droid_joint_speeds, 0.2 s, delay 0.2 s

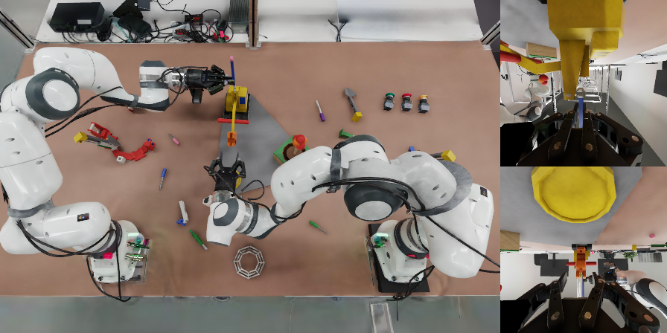R joints 62 54 29 -92 -101 84 -40, 307 105 124, 97 -6 -22, 6 100 0, 55. L joints 11 49 -34 -99 -82 114 -36, 590 98 214, -7 -100 0, 100 -7 0, 9. Camera -83 20 1058, 34 0 -94, 0 -100 0

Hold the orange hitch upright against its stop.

[0.00, 0.00, 0.00, 0.00, 0.00, 0.00, 0.00, 0.34, 0.01, -0.02, 0.01, -0.03, 0.00, -0.01, 0.00, 1.00]
